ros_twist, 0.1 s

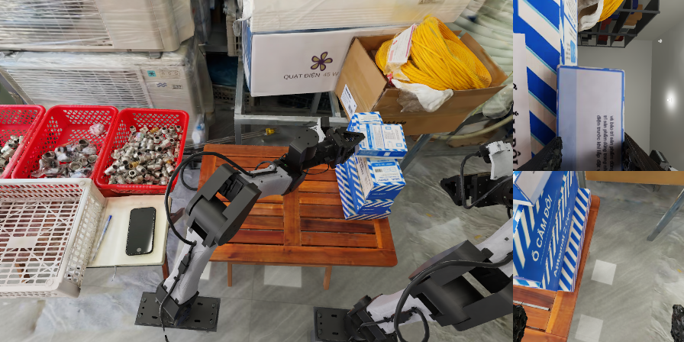R 299 -431 283, 63 18 -75, 25 -97 -2, 93. L 435 -216 239, 43 -90 4, 2 6 100, 33. Camera -81 39 867, 53 2 -85, 8 -100 2

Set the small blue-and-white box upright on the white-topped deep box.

right_twist: {linear: {x: 0.000, y: 0.000, z: 0.000}, angular: {x: 0.00, y: 0.00, z: 0.00}}
right_gripper: {position: 0.094}
left_twist: {linear: {x: 0.001, y: -0.005, z: -0.003}, angular: {x: 0.00, y: 0.00, z: 0.00}}
left_gripper: {position: 0.026}
